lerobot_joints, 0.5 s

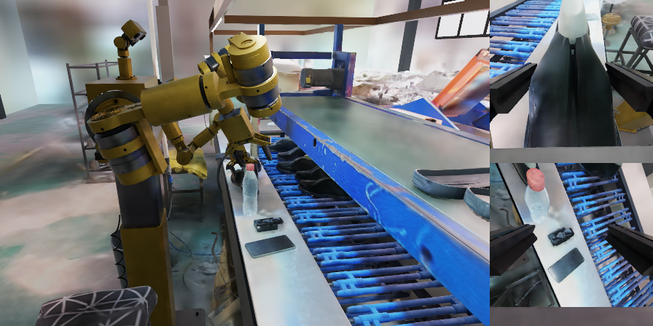R joints 17 62 16 -114 84 93 31, 383 -148 274, 44 32 -84, 87 -38 32, 91. L joints 66 86 -100 -104 -58 98 52, 395 187 75, 16 -86 -48, -98 -17 -1, 89. Camera 204 -1148 644, 13 93 -34, 99 -14 0
{"right_j1.pos": 17.2, "right_j2.pos": 62.5, "right_j3.pos": 15.5, "right_j4.pos": -114.4, "right_j5.pos": 83.6, "right_j6.pos": 93.5, "right_j7.pos": 31.2, "right_grip.pos": 100, "left_j1.pos": 66.3, "left_j2.pos": 85.6, "left_j3.pos": -100.5, "left_j4.pos": -103.9, "left_j5.pos": -57.7, "left_j6.pos": 97.8, "left_j7.pos": 51.7, "left_grip.pos": 98}

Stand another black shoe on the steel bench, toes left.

{"right_j1.pos": 17.2, "right_j2.pos": 62.5, "right_j3.pos": 15.5, "right_j4.pos": -114.4, "right_j5.pos": 83.6, "right_j6.pos": 93.5, "right_j7.pos": 31.2, "right_grip.pos": 100, "left_j1.pos": 69.7, "left_j2.pos": 85.1, "left_j3.pos": -99.5, "left_j4.pos": -101.5, "left_j5.pos": -57.3, "left_j6.pos": 94.4, "left_j7.pos": 54.7, "left_grip.pos": 56}
